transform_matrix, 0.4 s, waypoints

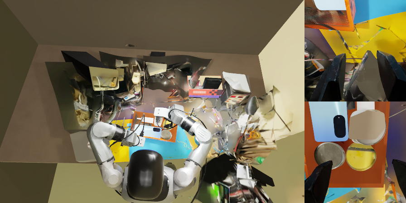R 320 -77 100, 3 23 -97, 99 -13 0, 75. L 215 136 100, 27 20 -94, -95 19 -24, 35. Camera -12 -14 1113, 40 2 -92, 5 -100 0
right matrix: 0.127 0.991 0.030 0.320 0.964 -0.130 0.233 -0.077 0.235 -0.001 -0.972 0.100; gripper: 0.075
left matrix: -0.127 -0.953 0.275 0.215 -0.962 0.186 0.198 0.136 -0.240 -0.239 -0.941 0.100; gripper: 0.035

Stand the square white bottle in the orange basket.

right matrix: 0.249 0.967 0.059 0.285 0.935 -0.256 0.247 -0.167 0.254 -0.006 -0.967 0.146; gripper: 0.076
left matrix: -0.127 -0.953 0.274 0.215 -0.962 0.185 0.199 0.136 -0.240 -0.238 -0.941 0.100
